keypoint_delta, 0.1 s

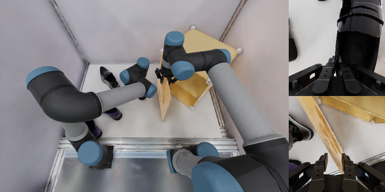R 111 626 449, -1 100 -2, 91 0 -42, 30. L -76 851 530, -21 97 -8, 71 21 67, 4. Camera 960, -2 87 50, 100 2 0

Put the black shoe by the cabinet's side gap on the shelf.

R500500500496500502504500498 L476441507504499503509502510
